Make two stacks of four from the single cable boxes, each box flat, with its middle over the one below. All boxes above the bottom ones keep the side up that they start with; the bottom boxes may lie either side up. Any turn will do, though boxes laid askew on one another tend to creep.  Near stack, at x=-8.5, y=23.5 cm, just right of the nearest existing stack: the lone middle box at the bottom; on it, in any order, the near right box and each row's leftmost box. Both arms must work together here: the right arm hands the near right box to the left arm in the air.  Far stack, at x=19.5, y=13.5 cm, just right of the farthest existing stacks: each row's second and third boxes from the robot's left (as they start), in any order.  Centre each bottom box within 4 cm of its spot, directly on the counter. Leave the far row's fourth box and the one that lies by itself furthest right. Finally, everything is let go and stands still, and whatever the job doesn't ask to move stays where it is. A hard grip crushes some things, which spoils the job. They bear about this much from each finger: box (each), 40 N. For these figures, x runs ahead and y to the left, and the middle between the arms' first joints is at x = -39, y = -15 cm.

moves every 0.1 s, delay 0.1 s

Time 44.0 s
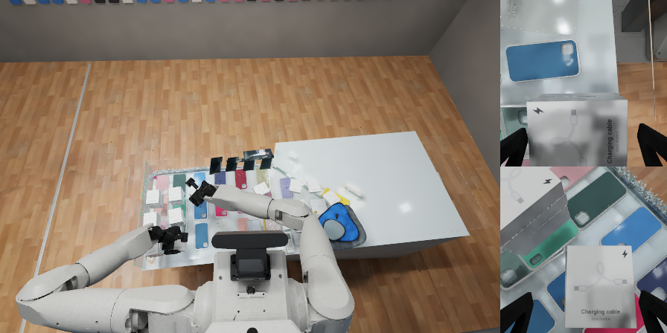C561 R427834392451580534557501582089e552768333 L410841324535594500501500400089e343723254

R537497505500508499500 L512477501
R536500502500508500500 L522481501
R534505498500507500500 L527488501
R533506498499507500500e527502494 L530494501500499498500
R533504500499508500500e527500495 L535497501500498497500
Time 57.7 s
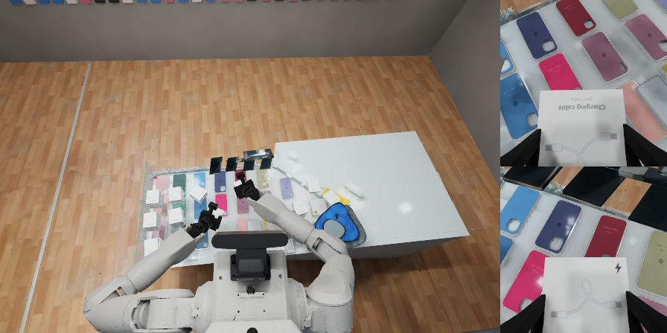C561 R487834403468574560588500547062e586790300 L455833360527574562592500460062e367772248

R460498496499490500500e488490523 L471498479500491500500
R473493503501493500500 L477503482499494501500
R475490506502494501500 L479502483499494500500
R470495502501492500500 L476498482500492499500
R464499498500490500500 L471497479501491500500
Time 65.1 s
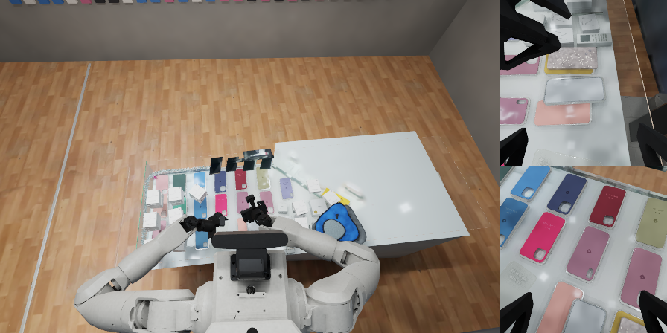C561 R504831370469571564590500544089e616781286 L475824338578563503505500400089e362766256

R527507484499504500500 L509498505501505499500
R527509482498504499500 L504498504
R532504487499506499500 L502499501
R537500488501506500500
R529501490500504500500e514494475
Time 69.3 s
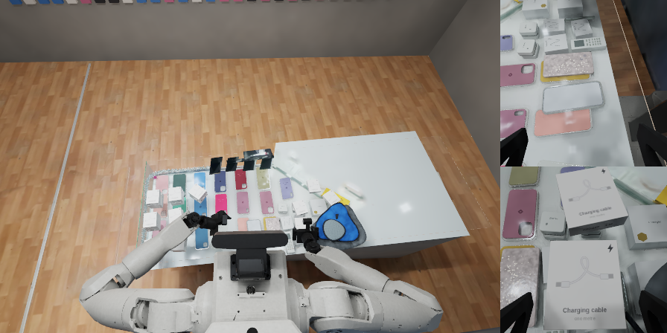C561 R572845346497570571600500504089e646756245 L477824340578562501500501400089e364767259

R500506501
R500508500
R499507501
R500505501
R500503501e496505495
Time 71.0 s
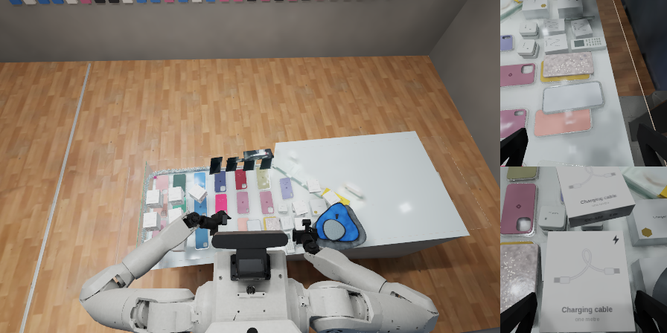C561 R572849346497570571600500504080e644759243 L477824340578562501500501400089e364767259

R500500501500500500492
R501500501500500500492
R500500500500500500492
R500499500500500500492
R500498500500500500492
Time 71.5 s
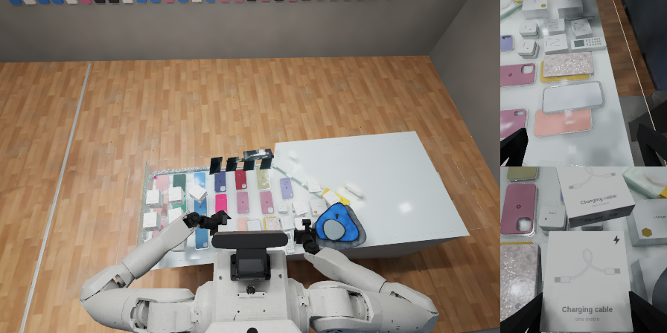C561 R572849346497570571600500504065e644759243 L477824340578562501500501400089e364767259

R500487500500500500492e502496496
R500477500500500500495e506490496
R491474498500495501495
R486477496500489500506
R481481498500485500500
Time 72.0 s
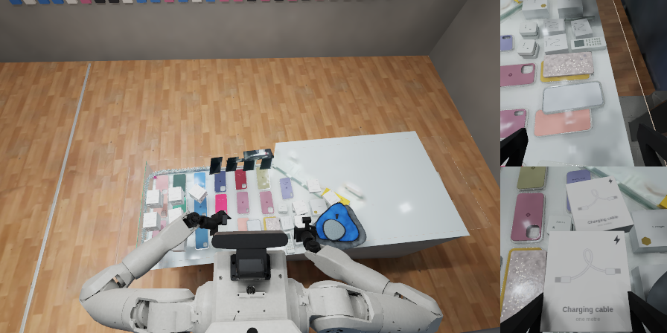C561 R569841346493570571600501508064e646756243 L477824340578562501500501400089e364767259

R476485499501483499500
R473489501501483499500
R472489503501484500500
R471491502501484501500
R470492502501484500500
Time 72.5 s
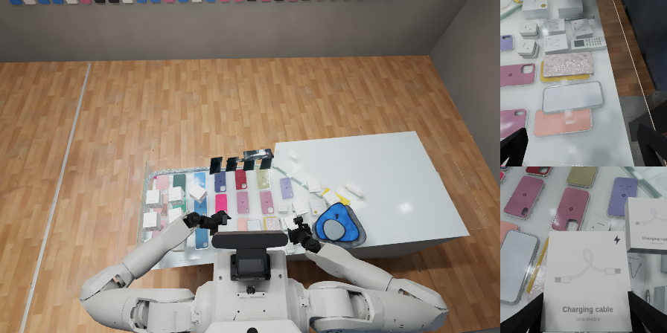C561 R555836344471571564592501540065e648753247 L477824340578562501500501400089e364767259

R470493502501484500500e495510506
R468492503502483501500
R469493501501484501500
R471493502501484500500
R471493504502484500500
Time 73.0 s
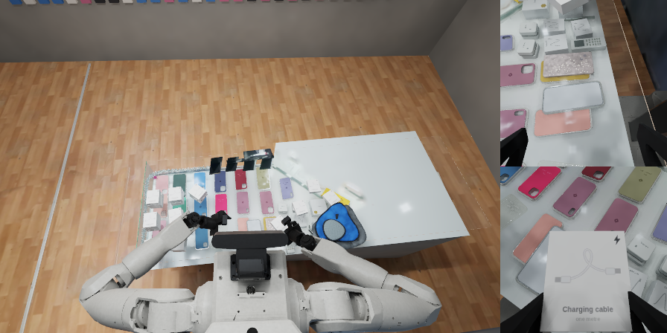C561 R541834342454571554577501563065e646756251 L477824340578562501500501400089e364767259

R470493504502484501500
R470493504501484501500
R470493504501484500500
R471492505502484500500
R470492505502484501500
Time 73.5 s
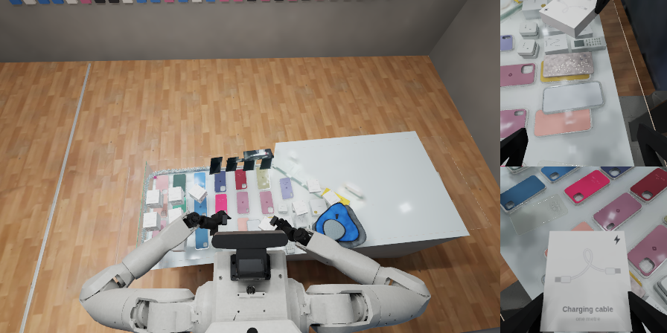C561 R526832341440570538555502584065e642762258 L477824340578562501500501400089e364767259

R470493504501484500500e486516519
R470493505502484500500e485517521
R468493503502484501500
R469492503501484501500
R472492505501485501500
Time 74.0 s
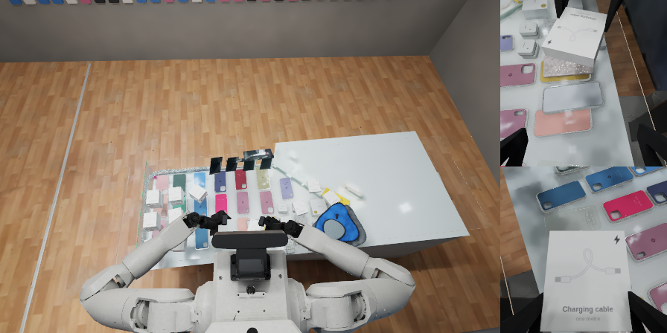C561 R510830339430570516524502597065e635768269 L477824340578562501500501400089e364767259

R476492507502488501500
R480494506502490500500
R488496503501494501500
R490497502501495501500
R491498501501495500500
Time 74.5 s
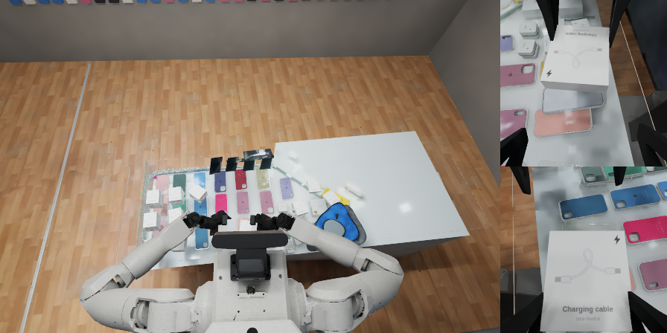C561 R501827340428569506509501600065e630772278 L477824340578562501500501400089e364767259

R490499500500495500500
R490497502501496500500
R490497502501496500500
R491498500501495501500
R492498501501495501500
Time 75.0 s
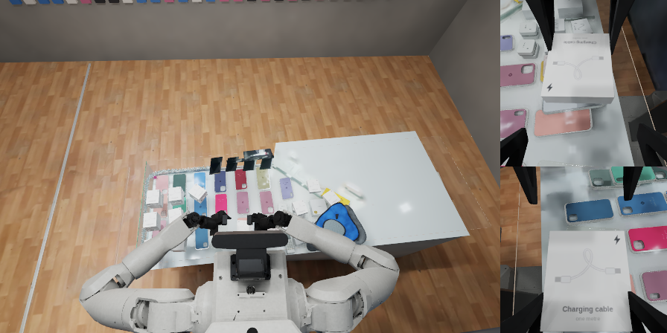C561 R498827340428569500501501600065e627773281 L477824340578562501500501400089e364767259

R495498501
R497498501
hold
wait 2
L509501501500501501500
L517502501500501502500
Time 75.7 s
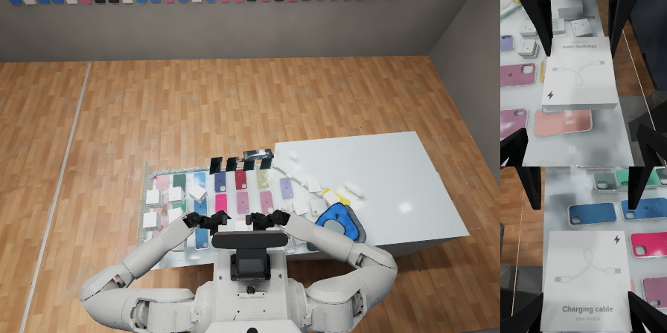C561 R496827340428569499498500600065e626773283 L477824340578563500500501400089e365768260

L514500502
L512499503
L511501502500500502500
L511501502
L509499502
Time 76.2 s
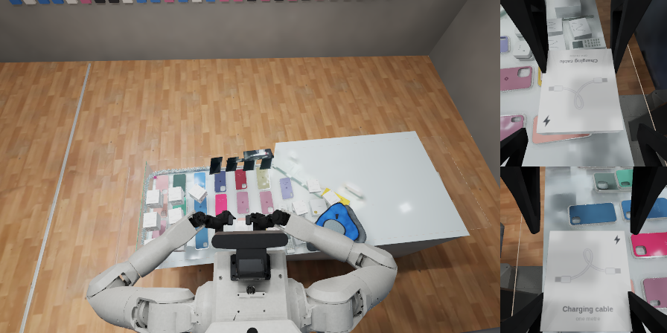C561 R496827340428569499498500600065e626773283 L483825340577564499499500400089e368771262

L506500502
L506502502
L507501502
L508501501
L508501501
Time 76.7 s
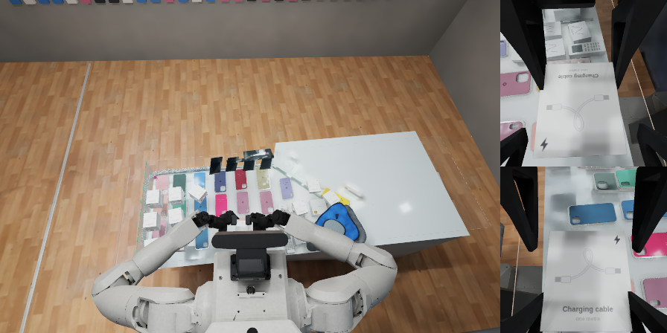C561 R496827340428569499498500600065e626773283 L487825340577564499498500400089e370774263

L506501502
L502501503
L500500503
L499500503
L499500502
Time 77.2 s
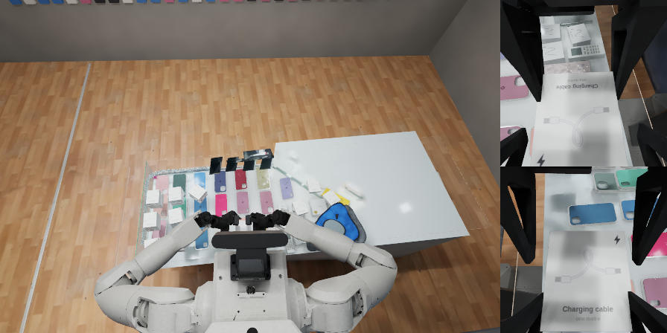C561 R496827340428569499498500600065e626773283 L489825340577564499498500400089e372775264

L499500502
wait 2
L499500501500500500495
L499500500500500500495
L500500500500500500492
L500500500500500500492
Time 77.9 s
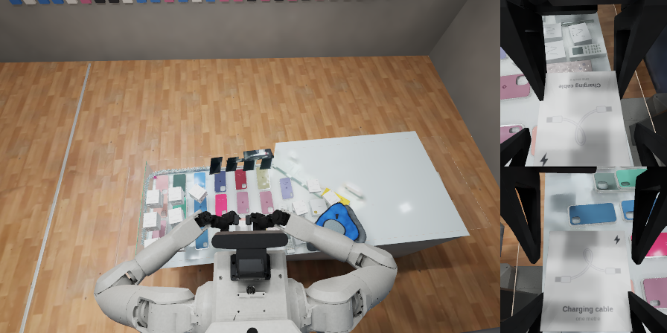C561 R496827340428569499498500600065e626773283 L489825340577564499499500400081e372775264

L500500500500500500492
L500500500500500500492
L500500500500500500492
L500500500500500500492
L500500500500500500492
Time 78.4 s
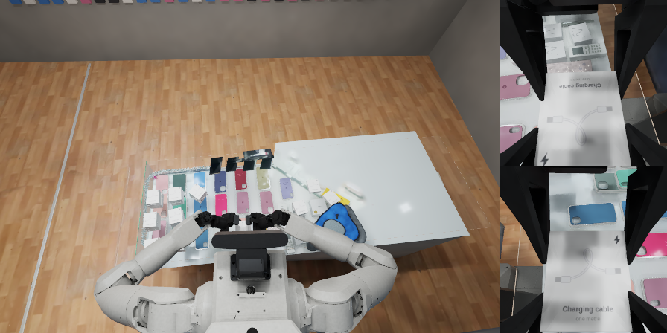C561 R496827340428569498498500600065e626773283 L489825340577564499499500400065e372775264

L500500500500500500492
L500500499500500500492
L500500499500500500495
R500500501500500500526 L500500499500500500495
R500500501500500499526 L500500500500500500506
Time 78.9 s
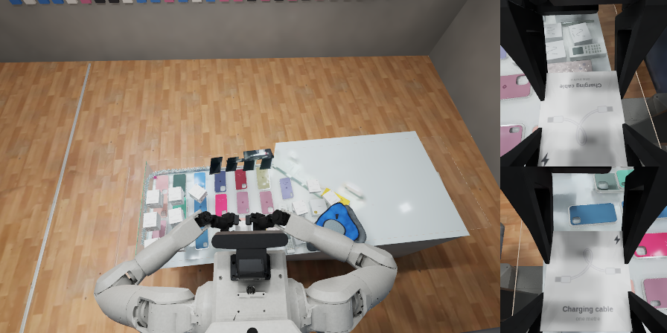C561 R496827340428569498498500600074e626773283 L489825340577564499499500400062e372775264

R500500500500500500516
hold
R516501499 L488500500500498500500
R530501500 L475500500500497500500
R533503501499501499500 L473502499
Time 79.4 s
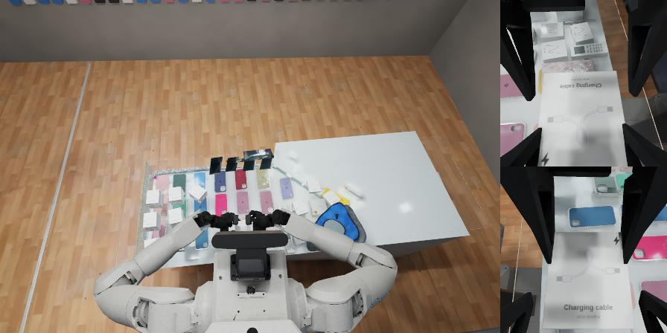C561 R497825340427568498497499600089e627772282 L487825341577564501500501400062e371774263

R534504503499508498500 L476503498500492501500
R530503501499513498500 L480500499500486499500
R530504499498515499500 L480501492498484499500
R531506499498514499500 L476505489498484500500
R533508502498514498500 L477505487498485500500
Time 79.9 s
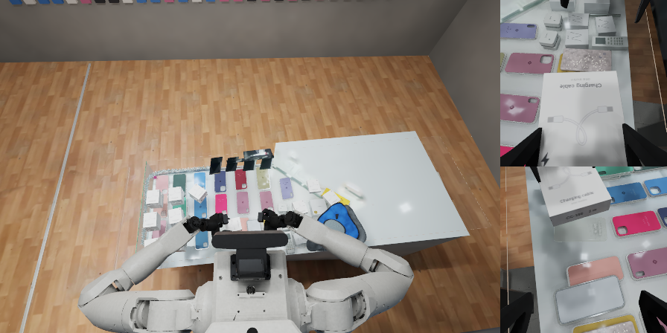C561 R514826344428569513517500598089e637765274 L474825342574564520524502403062e363766252

R533507505498515498500 L478503487498485500500
R530506507498515499500e509493479 L479503487499485500500
R529508507498514499500e507495480 L480503485499485500500
R528510506498514499500 L480504483498485499500e492486471
R528510505497514499500 L481503483498485499500e494486471
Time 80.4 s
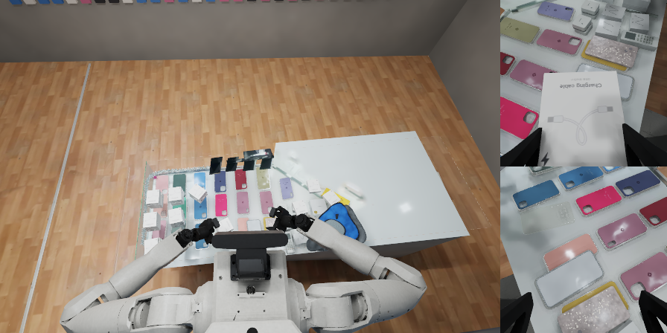C561 R528827350435570530543501590089e642760265 L463825338566564540550503413062e357759240

R529509507498515499500 L480503484499483499500
R530508510499515498500 L481503480499482498500
R529508509498514498500 L480504479498482499500
R528509508498514499500 L479503480498482499500
R529508510499515499500 L480502480499483499500
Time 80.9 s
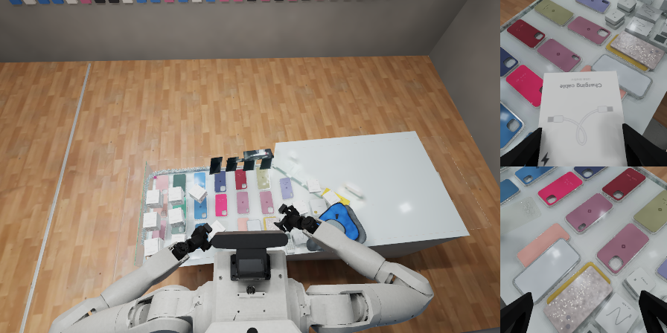C561 R542830357446571545566501576089e644758259 L453825334551564558573502432062e355752228

R529509509498515499500 L481503481499483499500
R528508508498514499500 L481503481499483499500e501491474
R529508509499514499500e498504487 L483503481499484498500
R529507510499515499500e496506487 L484502483499483498500
R527510507498515500500 L484503482499484498500
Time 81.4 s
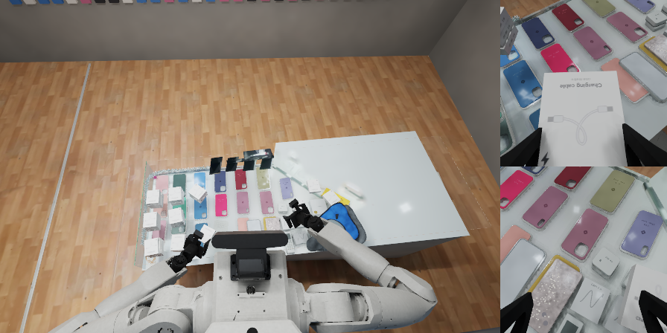C561 R559831366463572559584499554089e645758255 L442826327531563571590503457062e355747218

R522512505497514501500 L484501484499484498500e501492486
R524510508498514500500 L483502485499484498500e499491490
R516506507499509499500 L492501491500491499500
R512506505499507500500 L492499493500492499500
R514506507500509500500 L490499493500491499500e496493502
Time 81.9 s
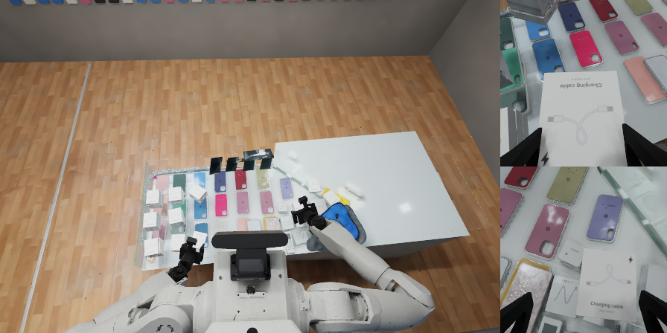C561 R567835369474574562593500538089e643761252 L435827322517563576597501477062e356745212

R515507508500509500500 L490499492500490499500e494492505
R509506503499505500500 L495501494500495500500
R503507502 L494497500501495500500
R502508504500502500500 L495498498501495499500e495495507
R502509505 L495499496501495499500e494493509
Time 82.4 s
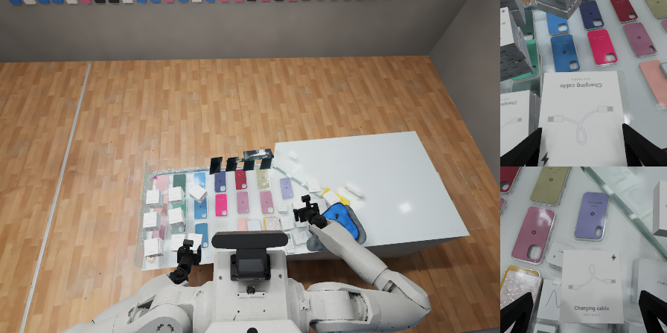C561 R572839371481574564596500528089e641764252 L430826319505562578600501493062e355743212

R500508503 L496500496500496499500
R500506504 L494496502501495500500
R502505505 L496498499500495499500e497497505
R502506505500501500500 L497500497500496499500e496496507
R500504502e495507498 L498499499
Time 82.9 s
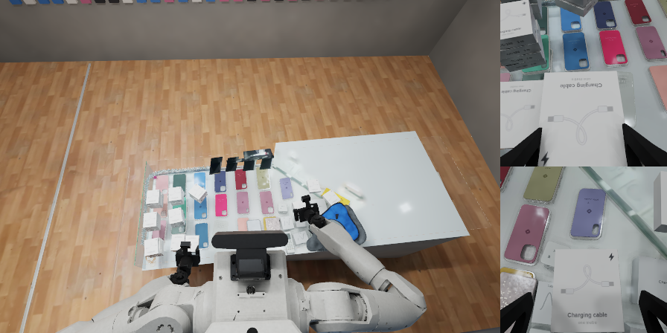C561 R573842373482574564596500527089e639767252 L429828315500564577600500500062e354742214

R499502501 L498496504
L500498503
L500498502
L500498502
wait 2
R500503500 L491499503
R500506501 L481499506
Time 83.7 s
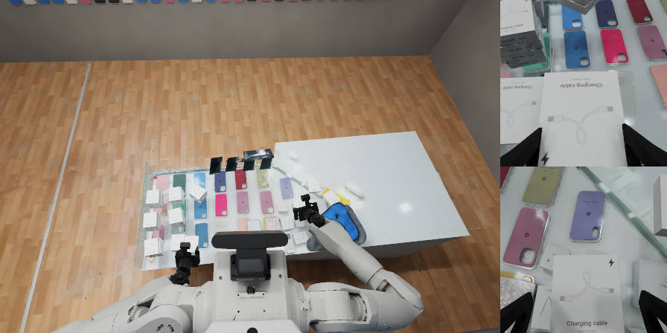C561 R572842374482574565596500527089e637768252 L427826317499562578600500501062e352739217

R501507503 L475501506
R498508503 L475505502e481467535
R498507503 L476506501499500500500e481466541
R499505505 L474504505e483465543
R500503504 L481499509e489476532
